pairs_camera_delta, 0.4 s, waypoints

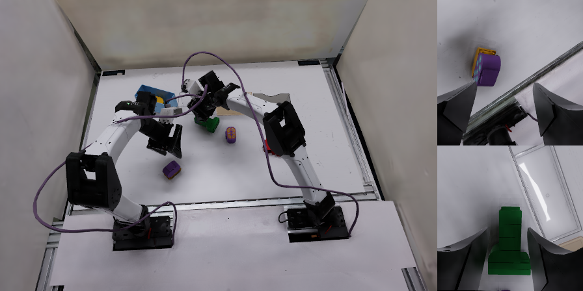R -77 -133 1068, -59 12 80, 41 -81 42, 47. L -170 25 914, 46 36 81, 84 12 -53, 72. Camera 936, -2 -48 -88

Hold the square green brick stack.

R: position x=-1 y=-2 z=-3 rotation rx=+0.2 ry=-0.1 rz=+0.2 grip=-1 | L: position x=+23 y=-36 z=-14 rotation rx=-8.9 ry=+8.4 rz=-20.9 grip=+1
